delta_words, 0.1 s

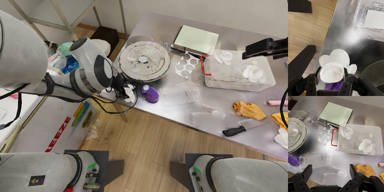R 347 306 281, 1 88 47, 100 0 -2, 90. L -106 612 322, 31 95 0, -3 1 100, 55. Camera 688, -2 90 44, 100 2 0

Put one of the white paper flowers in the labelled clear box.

L left 19 up 81 away 2 tipaway 1 cw 3 tipleft 2 close 40
